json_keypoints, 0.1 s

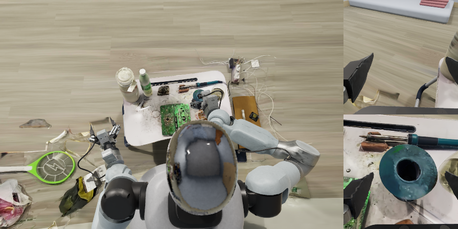R 502 -100 320, 69 15 -71, 22 -98 1, 91. L 339 394 438, 88 40 -26, 42 -91 0, 92. Camera -11 53 1513, 33 0 -94, -2 -100 -1
{"right": {"points": [420.0, -117.6, 405.6, 490.2, -45.7, 319.6, 514.5, -154.5, 320.6]}, "left": {"points": [233.8, 345.9, 469.4, 362.6, 343.1, 438.3, 315.8, 445.1, 437.9]}}

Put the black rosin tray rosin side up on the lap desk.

{"right": {"points": [402.7, -130.1, 431.7, 472.0, -57.5, 345.7, 496.8, -165.5, 345.9]}, "left": {"points": [233.8, 346.2, 469.1, 362.5, 343.3, 438.0, 315.9, 445.3, 437.7]}}
